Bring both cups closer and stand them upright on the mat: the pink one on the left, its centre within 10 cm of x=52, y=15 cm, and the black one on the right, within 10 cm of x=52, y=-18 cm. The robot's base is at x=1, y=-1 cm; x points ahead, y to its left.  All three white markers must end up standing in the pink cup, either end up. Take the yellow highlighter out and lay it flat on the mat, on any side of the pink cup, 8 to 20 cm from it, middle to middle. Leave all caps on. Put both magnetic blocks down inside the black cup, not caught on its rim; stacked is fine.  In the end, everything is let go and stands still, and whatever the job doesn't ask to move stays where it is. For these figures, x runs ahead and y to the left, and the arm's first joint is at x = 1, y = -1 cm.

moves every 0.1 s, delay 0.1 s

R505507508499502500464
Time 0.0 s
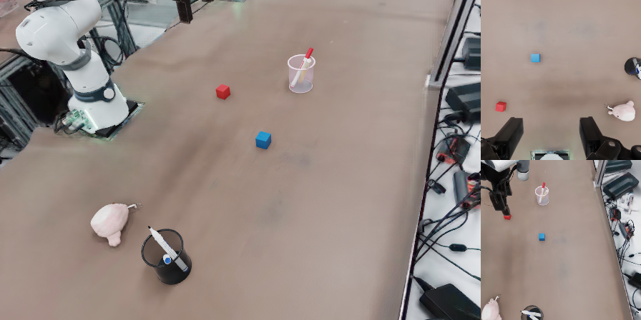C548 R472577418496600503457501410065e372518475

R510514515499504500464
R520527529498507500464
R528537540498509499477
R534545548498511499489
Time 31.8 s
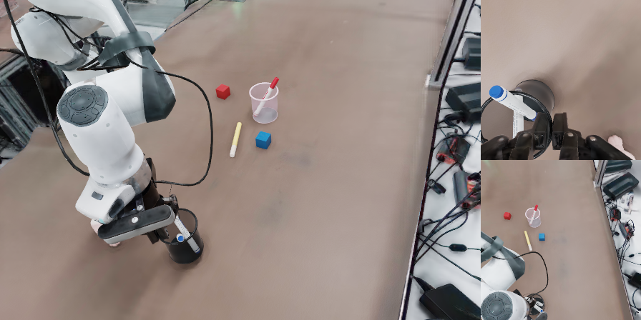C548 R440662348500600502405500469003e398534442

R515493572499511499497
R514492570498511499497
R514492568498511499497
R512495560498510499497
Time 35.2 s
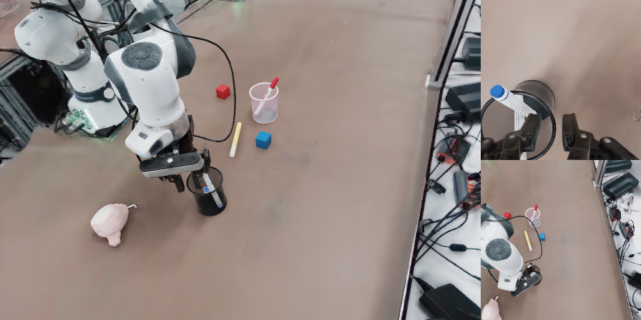C548 R451667382500600501401500487025e393526456

R508451498508496503500
R515449495516493505512
R521453490522490506512
R525465486526488506511
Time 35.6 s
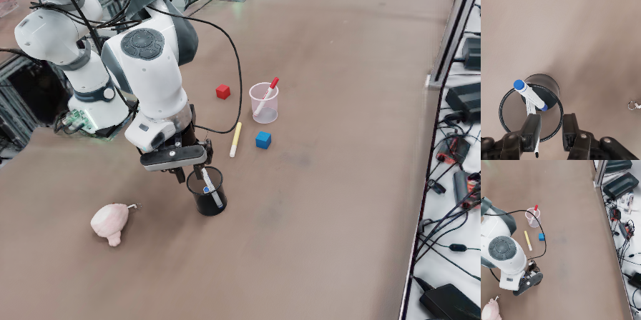C548 R454656383498600510401499486030e393526456

R528479481526487506500
R526493480523488506500
R523501481519489505500
R516504486513492504500
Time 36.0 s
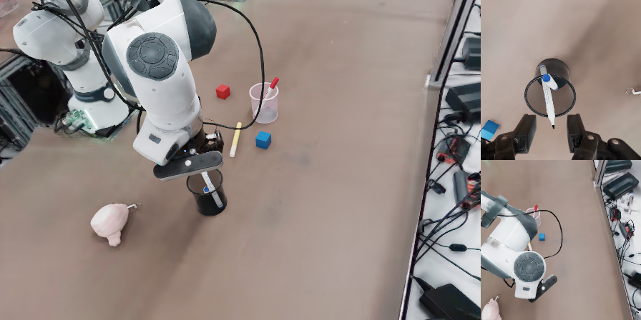C548 R460647381493594533403500477037e401532448

R509501490508494502500
R504497494504496501500
R501493497503496500500
R500491499502496500500
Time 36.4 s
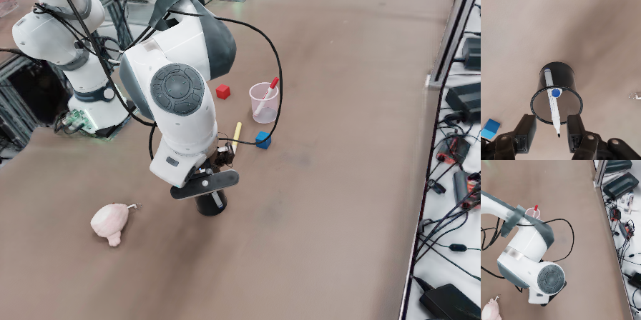C548 R464650378489592539403500474037e407540441

R499492499503497500500
R498493500503497500500
R498493500503497500500
R498494499502497500500
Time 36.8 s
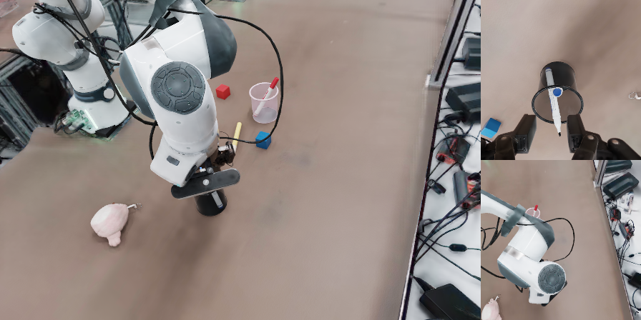C548 R464649378489592539403500474037e407540441

R498494499502497500500
R498494499502497500500
R498494499502497500500
R498494499502497500500
R498495499502497500500
R499497499
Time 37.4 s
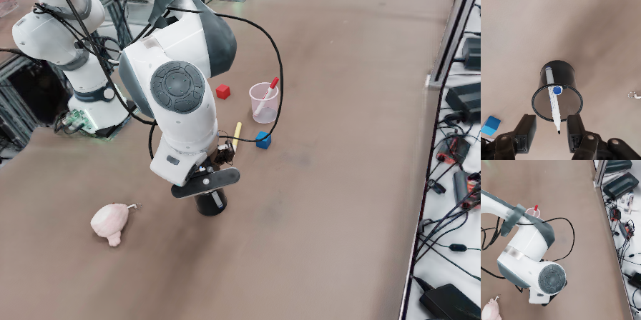C548 R464648378489591539404500473037e407540441

hold
hold
R500502499
R500502499
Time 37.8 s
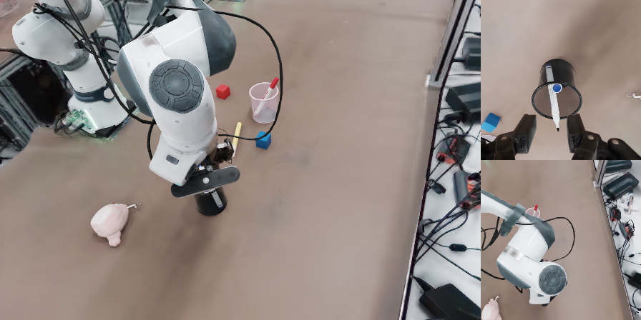C548 R463647378489591540404501471037e407540441

hold
hold
hold
hold
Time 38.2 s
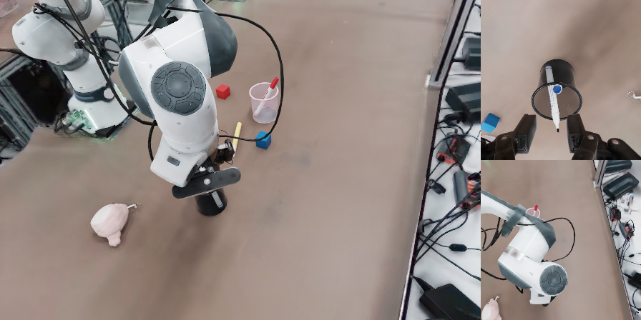C548 R464648378488591540404501471037e408541441

R503505489500496500500
R507511478500492500500
R507521478500491501500
R505530481500491501500
R501535492499494502500
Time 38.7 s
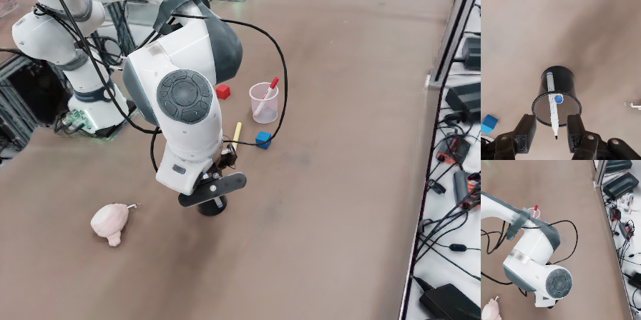C548 R465650374487591540406502465037e410544438

R497534500499496502500
R497526503498498501500
R496520503497499500500
R496511503497499500500
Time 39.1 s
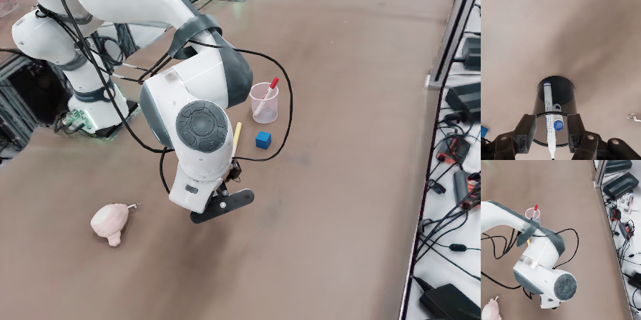C548 R465660374484590541407501462037e413549435

R496506502
R497502501497499500464
R497502501497499500464
R497502501497499500465
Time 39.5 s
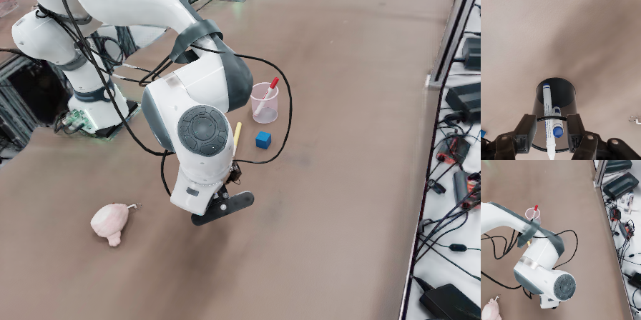C548 R465662375484590541408501462030e414549435

R497502501497499500477
R496503503498499500488
R496503503498499500488
R496503503498500500488
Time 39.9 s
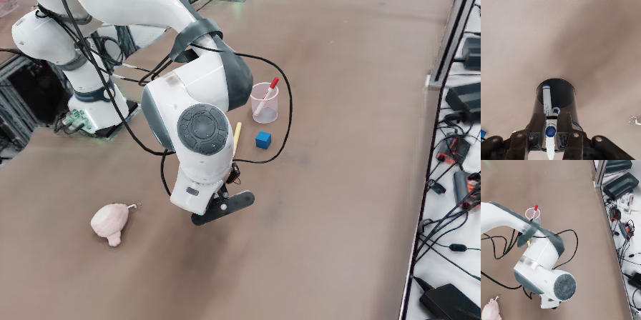C548 R465661374484590541408501462013e414549435

R496503503
R496503503
R496503503
R496503503
R497490500
R498478497
R499458493
R500440489
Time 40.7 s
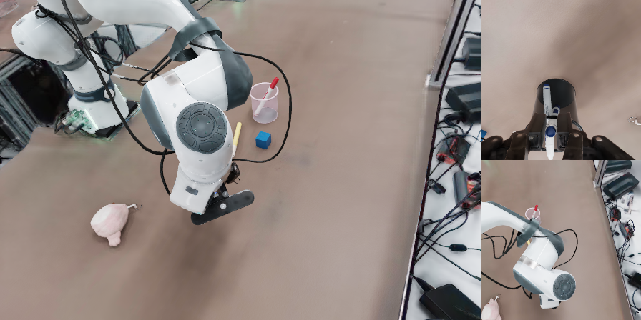C548 R465660374485590540408502462013e413549435

R499426486
R499422483
R499423484498500502490
R499427485498501503490
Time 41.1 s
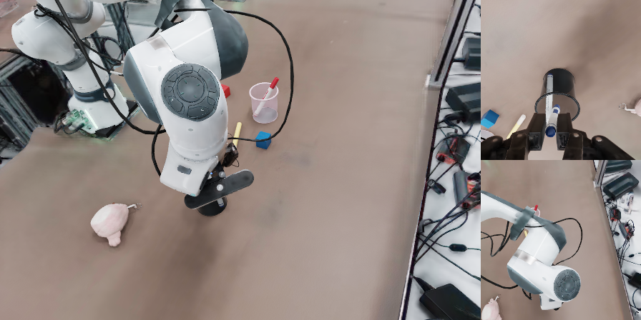C548 R467642371486591540408504461013e411546436

R505442508494501502490
R510455530490502501490
R515473558487502499490
R517485578484502498490
